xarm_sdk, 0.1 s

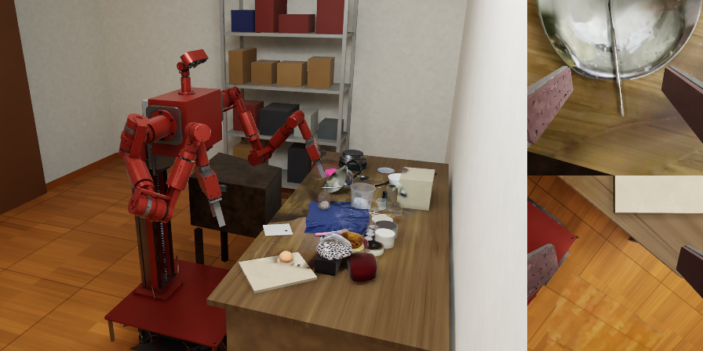R 323 -410 183, 23 4 -97, 60 -79 11, 94. L 488 411 86, 39 11 -91, 28 -96 1, 70. Camera 946 -1677 843, -32 88 -34, 94 34 0
right.set_servo_cartesian([323.2, -410.3, 183.0, 173.7, -11.9, 38.8])
right.set_gripper_position(850)
left.set_servo_cartesian([488.0, 411.3, 85.9, 179.5, -24.0, 16.2])
left.set_gripper_position(636)

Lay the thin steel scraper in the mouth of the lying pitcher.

finish()
